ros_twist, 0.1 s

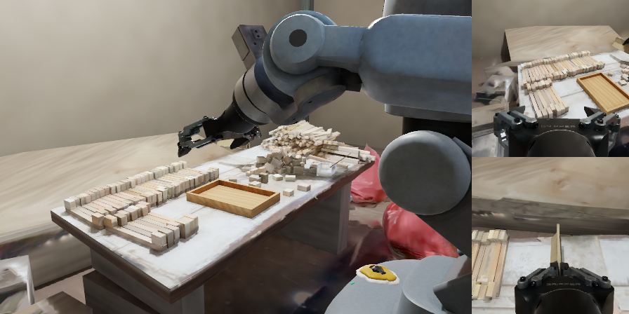R 735 -236 111, 58 10 -81, 9 -99 -6, 4. L 303 329 235, 80 -22 -57, -27 -96 -1, 103. Camera -173 787 402, 64 -72 -26, -75 -66 -1

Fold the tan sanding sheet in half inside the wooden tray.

right_twist: {linear: {x: -0.145, y: 0.185, z: 0.013}, angular: {x: 0.55, y: 0.04, z: -0.01}}
right_gripper: {position: 0.000}
left_twist: {linear: {x: 0.000, y: 0.000, z: 0.000}, angular: {x: 0.00, y: 0.00, z: 0.00}}
left_gripper: {position: 0.103}
